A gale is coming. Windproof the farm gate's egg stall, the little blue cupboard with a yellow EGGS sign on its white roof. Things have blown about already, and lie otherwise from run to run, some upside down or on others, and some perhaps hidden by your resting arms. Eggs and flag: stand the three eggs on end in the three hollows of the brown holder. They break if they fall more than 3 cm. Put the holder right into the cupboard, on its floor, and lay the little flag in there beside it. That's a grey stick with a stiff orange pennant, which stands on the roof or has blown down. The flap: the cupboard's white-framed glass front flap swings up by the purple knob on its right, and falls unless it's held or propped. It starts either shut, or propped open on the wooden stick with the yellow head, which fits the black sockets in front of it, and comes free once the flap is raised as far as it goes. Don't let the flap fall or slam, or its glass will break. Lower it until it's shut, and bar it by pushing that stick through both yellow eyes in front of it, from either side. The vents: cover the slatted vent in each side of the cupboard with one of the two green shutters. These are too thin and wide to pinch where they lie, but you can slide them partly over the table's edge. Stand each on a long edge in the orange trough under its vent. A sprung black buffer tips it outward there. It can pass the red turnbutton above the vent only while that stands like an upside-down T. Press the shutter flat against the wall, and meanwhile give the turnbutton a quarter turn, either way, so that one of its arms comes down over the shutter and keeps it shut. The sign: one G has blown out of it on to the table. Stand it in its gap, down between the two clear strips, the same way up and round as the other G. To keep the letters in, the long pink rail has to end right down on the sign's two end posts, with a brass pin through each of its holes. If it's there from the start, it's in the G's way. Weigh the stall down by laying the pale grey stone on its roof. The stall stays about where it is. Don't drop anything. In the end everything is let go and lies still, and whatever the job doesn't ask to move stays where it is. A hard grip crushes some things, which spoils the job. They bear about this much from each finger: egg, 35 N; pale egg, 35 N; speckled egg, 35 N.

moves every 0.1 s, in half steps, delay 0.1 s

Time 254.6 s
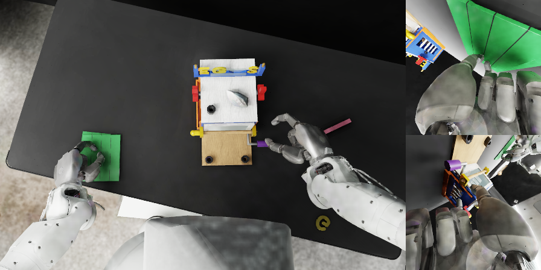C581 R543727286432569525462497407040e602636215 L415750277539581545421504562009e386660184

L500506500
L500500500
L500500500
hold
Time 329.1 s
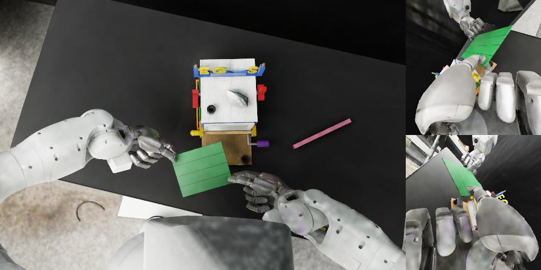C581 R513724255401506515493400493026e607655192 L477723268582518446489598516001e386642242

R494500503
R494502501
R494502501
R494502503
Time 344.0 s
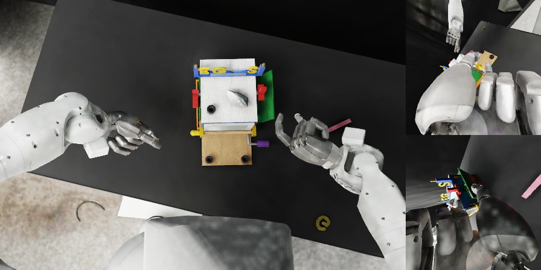C581 R554716296475533591587548506046e601666189 L465717276582518446489598516026e383634242

hold
hold
R498500500500498498500e500500500
R498502500503496492500e500500502
R498506502508494483500e500498504
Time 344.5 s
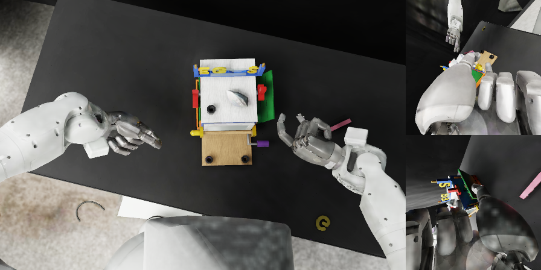C581 R555716295475534591588547507047e601666189 L465717276582518446489598516026e383634242

R501506506511492475500e501496508
R501506510515490468500e501496508
R503506512518488464500e499496510
R503504514520486462500e501496510
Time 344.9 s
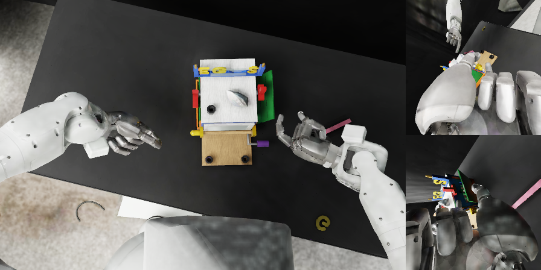C581 R555717297475530592595526517047e601665190 L465717276582518446489598516026e383634242

R506502516522486460500e501496510
R508500517524486459500e501494510
R510498517524486459500e501494510
R508496519524486461500e501496510
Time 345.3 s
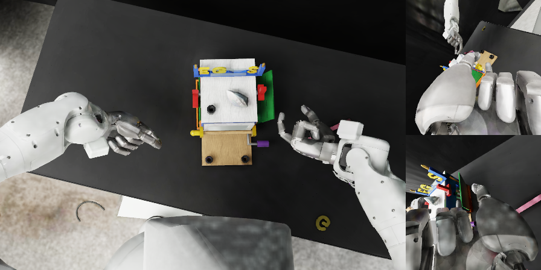C581 R556718300473522594595492530047e601664192 L465717276582518446489598516026e383634242

R508494519522486464500e499496510
R508494515519488468500e501496508
R507492513515490474500e501496508
R505494512512492483500e501496506
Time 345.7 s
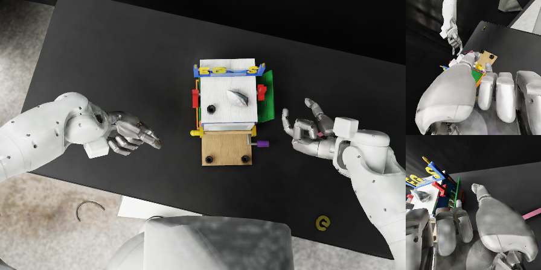C581 R558717303468515593586463535047e601663194 L465717276582518446489598516026e383634242

R503496508507496489500e500498504
R502498504e500500502
hold
hold
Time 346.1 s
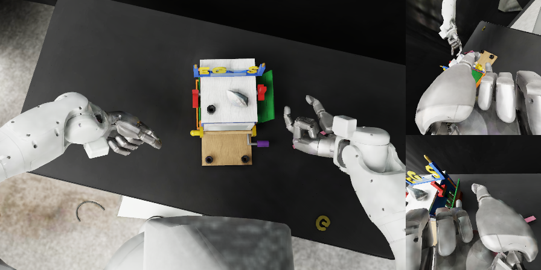C581 R558717304466513593582456536047e601663195 L465717276582518446489598516026e383634242

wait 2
R500502502502498498500e500500502
R499506508507496489500e497500508
R496512517514492480500e496500517
R494516523521486472500e492498523
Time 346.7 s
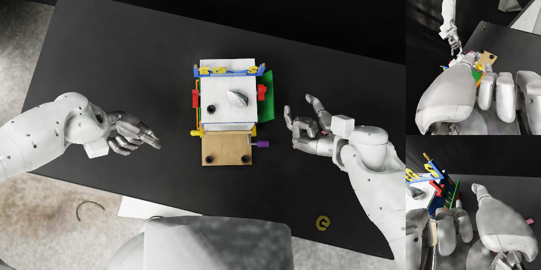C581 R558718305465512593578449536047e601662196 L465717276582518446489598516026e383634242

R491516527526482463500e491496529
R485514530530478459500e489494533
R481510530532472457500e488494535
R477506527534466454500e486492538
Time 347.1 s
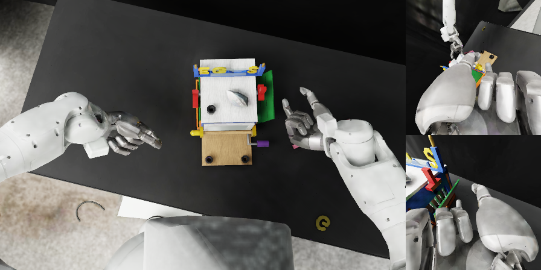C581 R556721311453505588554423533047e599661202 L465716276582518446489598516026e383634242

R470506523534462454500e486488538
R470506519532460457500e486486538
R471504513528458461500e485486534
R475504509525462465500e487488529
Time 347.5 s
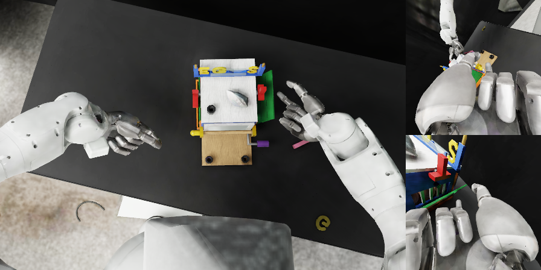C581 R550723316431505572516404521047e596659210 L465716276582518446489598516026e383634242

R478504504519468472500e490488523
R484504502514474478500e492490519
R490504499507484487500e495494511
R496502498502494496500e498498504
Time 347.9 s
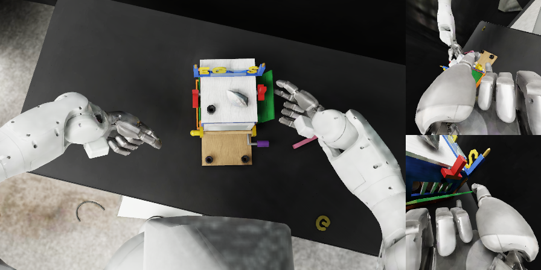C581 R546724316418510557494401509047e594657215 L465716276582518446489598516026e383634242

hold
hold
hold
hold
R496500500500500498512
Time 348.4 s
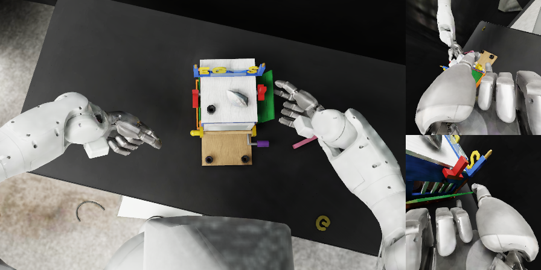C581 R546724316418511556493401509047e594657215 L465716276582518446489598516026e383634242

R490498503502498498512
R486498503500500500496
R486498501500500502493
R486498501500500504500e497488512
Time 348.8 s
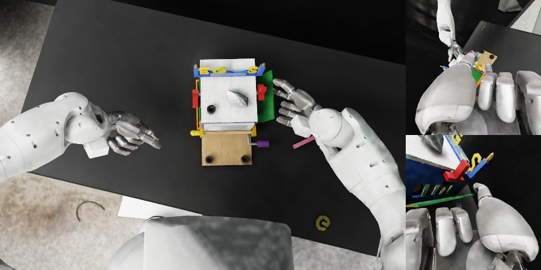C581 R544723317418511555492401508055e593657216 L465716276582518446489598516026e383634242

R490500501e499484512
R492496503
R490498501498500502500
R490498501
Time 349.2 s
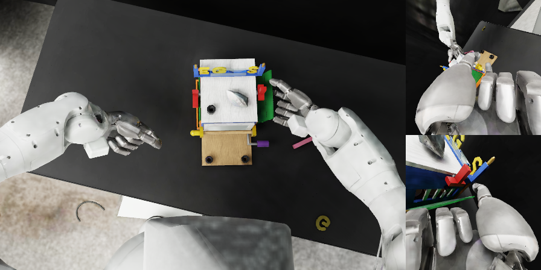C581 R541723317417510555494401509053e593655217 L465716276582518446489598516026e383634242

R490498501500502502500
R490498501500502504500
R496500498e499488508
R496500500e499486510
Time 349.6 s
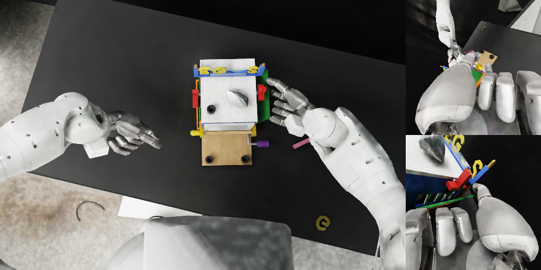C581 R539723317418508556496400509053e592655218 L465716276582518446489598516026e383634242

R494496503500500502500
R492498501500500504500
R494500499500500504500
R494500499498500504500
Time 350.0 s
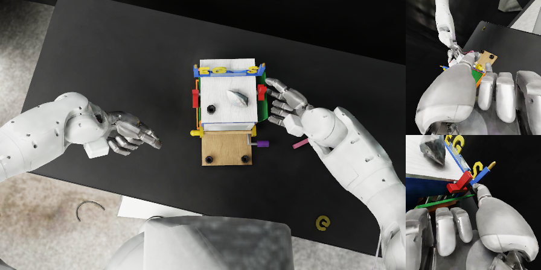C581 R538723317417507556498400509053e592654219 L465716276582518446489598516026e383634242

R494500501
R492500501500500504500
R492500501501500506500e497490508
R494500499e497488510
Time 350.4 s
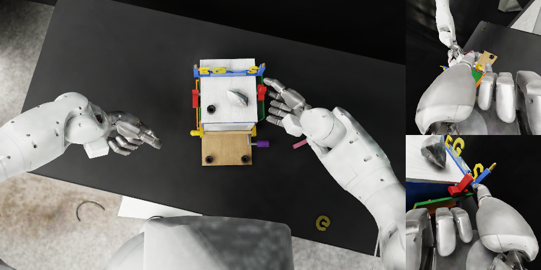C581 R537723317417505556501400509053e591654219 L465716276582518446489598516026e383634242

R494496501500500502500
R494498501
R496500500
hold
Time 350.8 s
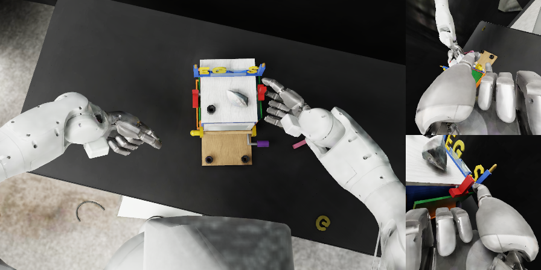C581 R536722317417503556502400509053e591653220 L465716276582518446489598516026e383634242

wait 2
R496500500498502504500
R494500501
R492500499500500504500
R492500499
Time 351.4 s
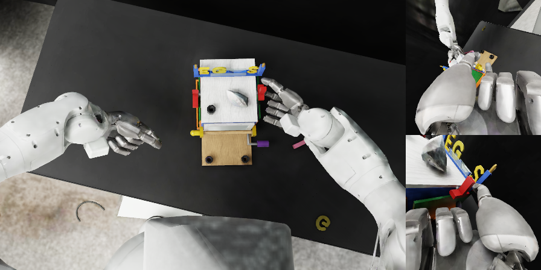C581 R535722317417502556504401510053e591654220 L465716276582518446489598516026e383634242

R492500501500500504500
R492498501
R492498499498500504500
R492498499
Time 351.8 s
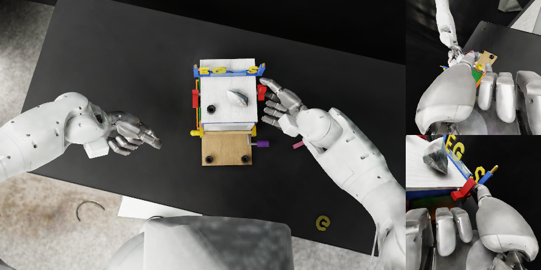C581 R534722317418501557506401509053e590654220 L465716276582518446489598516026e383634242

R500500500500500500500
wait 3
R498496496510500501500
R497494492520500502500
R497496490521500504500
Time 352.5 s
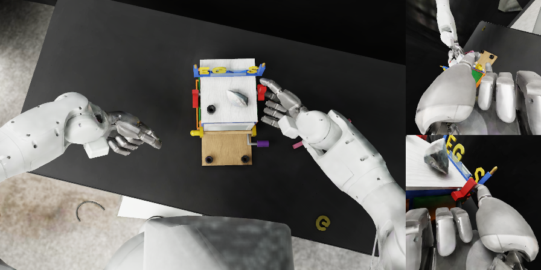C581 R534722317418498557506400504053e591655220 L465716276582518446489598516026e383634242

R497496490518500502500
R497498490518500502505
R497498492518500502505
R497500490520500502500
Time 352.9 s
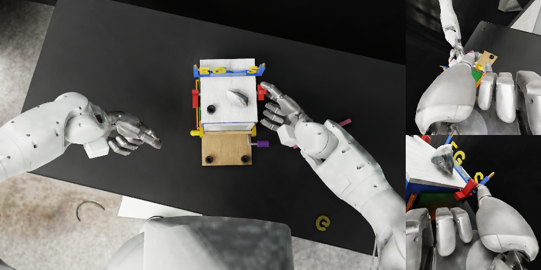C581 R534722315418488556507401489054e592657217 L465716276582518446489598516026e383634242

R497500490522500502500
R497502488524502502500
R495504488524502502500
R497506490524502500500
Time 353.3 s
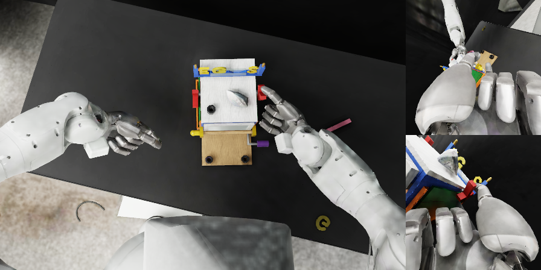C581 R534722313419478555507404472055e591661215 L465716276582518446489598516026e383634242

R497508490524502498500
R499508490522502498500
R499508492522502498500
R499508494520504496500
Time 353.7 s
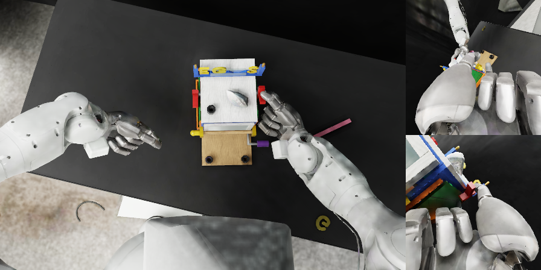C581 R534723311420469551505411454055e587665215 L465716276582518446489598516026e383634242

R499510494520504496500
R502510496518504498500
R500508496516504498500
R500504498508502499500
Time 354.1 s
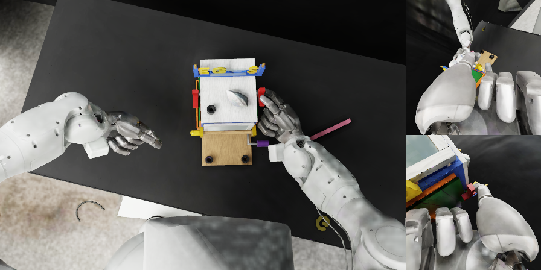C581 R534724311421464549501419442055e583669215 L465716276582518446489598516026e383634242

hold
R514500501
R526496501
R520496502
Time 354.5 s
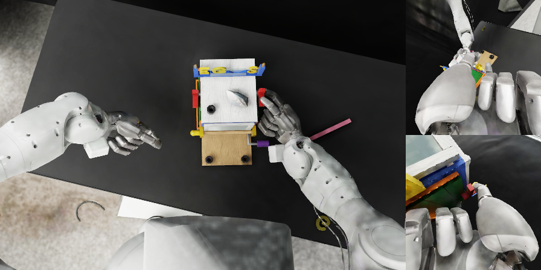C581 R534725310421463548502420440055e582670215 L465716276582518446489598516026e383634242

R518494502
R524492502e513504485
R530490501e514504482
R528494499
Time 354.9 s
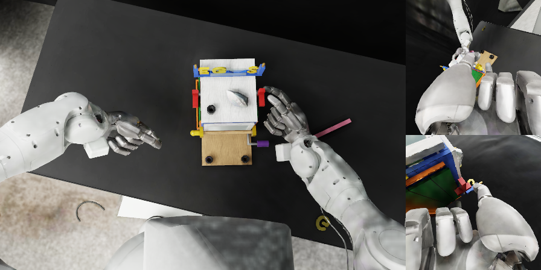C581 R540723311421463548501420440055e585669213 L465716276582518446489598516026e383634242

R528492501
R526490501
R534478501
R540464502
